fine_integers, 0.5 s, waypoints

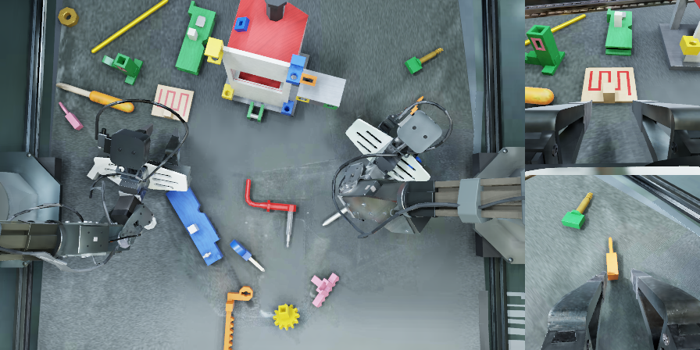R 149 -258 31, 65 -57 -51, -66 -75 0, 23. L 136 184 41, 84 -18 -52, -21 -98 0, 39. Camera 2 -2 719, 8 1 -100, -1 -100 -1
14924,-25849,3142,23055,-8673,13157,2271,13588,18412,4062,26343,-2890,14863,3851

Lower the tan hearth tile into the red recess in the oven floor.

14613,-25496,3796,23125,-8630,13181,2408,17048,18020,1935,26342,-2906,14933,3840
